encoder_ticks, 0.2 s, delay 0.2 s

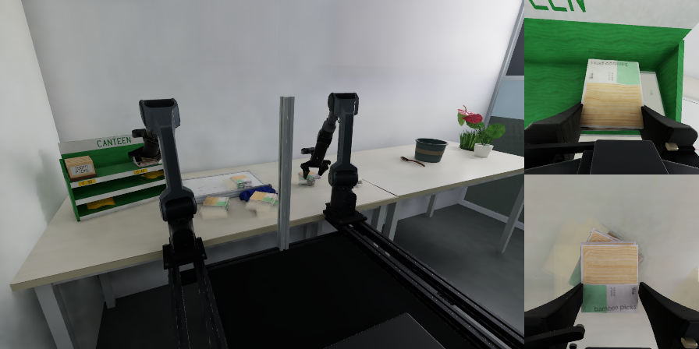R joints -18 101 -46 16 23 -34, 327 -384 49, 31 -1 -95, -1 -100 1, 80. L joints 7 101 -64 30 14 -40, 461 380 172, 66 23 -71, 31 -95 -1, 70. Camera -714 328 519, 86 -36 -36, -38 -93 1
1838,3198,1528,2234,2305,1662,80,2127,3197,1322,2388,2207,1589,70

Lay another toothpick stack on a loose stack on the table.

1863,3116,1534,2223,2398,1645,55,2129,3197,1325,2383,2184,1594,88
